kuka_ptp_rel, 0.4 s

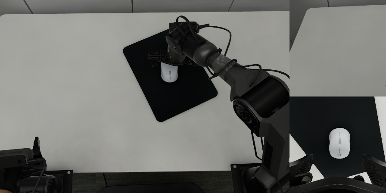R joints 33 120 -89 -7 57 37, 380 -84 101, 16 -1 -99, 1 100 0, 99. L joints -1 0 -29 7 65 0, 99 333 271, 86 12 -50, 7 -99 -11, 100. Camera -11 24 943, 31 -1 -95, -4 -100 0

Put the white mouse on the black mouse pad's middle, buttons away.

R: PTP_REL {A1 -0.10, A2 -0.75, A3 -1.53, A4 0.12, A5 2.27, A6 -0.40}
R: GRIP(99.7)
